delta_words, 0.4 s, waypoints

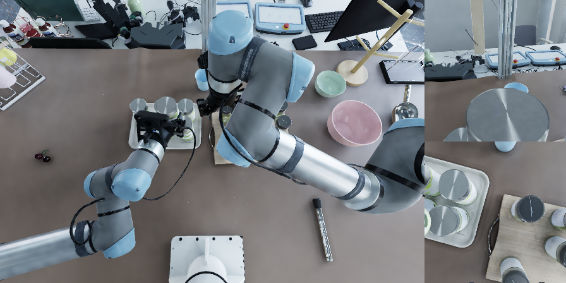R 34 559 296, 0 100 2, 96 -1 27, 70. L -136 610 323, 15 47 87, 99 0 -17, 66. Camera 814, 1 94 34, 100 -1 0

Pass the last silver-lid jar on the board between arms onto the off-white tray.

R right 51 down 91 near 99 tipaway 15 cw 8 tipleft 4 close 40 L left 144 down 40 near 41 ccw 4 close 40
